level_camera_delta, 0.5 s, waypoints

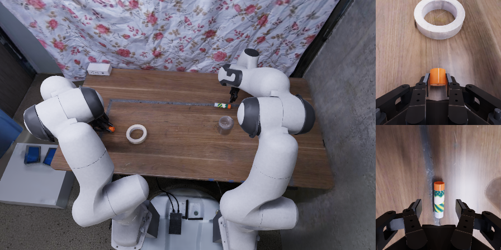R 256 1013 782, -10 99 1, -15 0 -99, 54. L -439 1094 618, 58 81 -10, -16 -1 -99, 24. Camera 1124, 0 86 50, 100 -1 0

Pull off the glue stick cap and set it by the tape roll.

R500501501500500500499 L500507502500500500481
